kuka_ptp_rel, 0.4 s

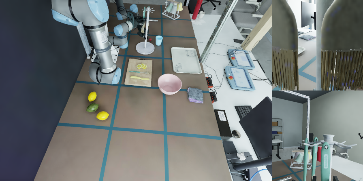R joints 9 -53 98 -9 59 7, 370 105 351, 61 79 -7, 79 -61 2, 32. L joints -22 -107 -112 20 -279 160, 409 141 132, 47 -81 -36, -87 -50 0, 20. Camera 405 -1138 1005, -4 57 -82, 100 8 1

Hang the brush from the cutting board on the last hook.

R: PTP_REL {A1 -1.71, A2 -3.52, A3 6.48, A4 -2.34, A5 -1.39, A6 -1.18}
R: GRIP(31.5)
L: PTP_REL {A1 0.00, A2 0.00, A3 0.00, A4 0.01, A5 0.04, A6 0.05}
L: GRIP(0.0)
